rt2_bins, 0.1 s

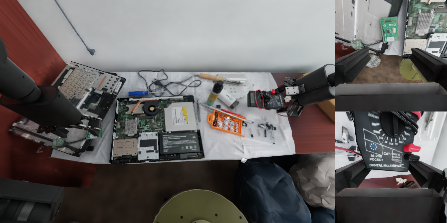R 533 -295 68, 27 -2 -96, 96 -11 27, 74. L 404 423 131, -1 1 -100, 1 -100 -1, 78. Camera 240 184 555, 48 -5 -88, -6 -100 2

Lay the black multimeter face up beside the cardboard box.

0 125 125 128 130 129 117 73 128 128 128 128 128 128 0
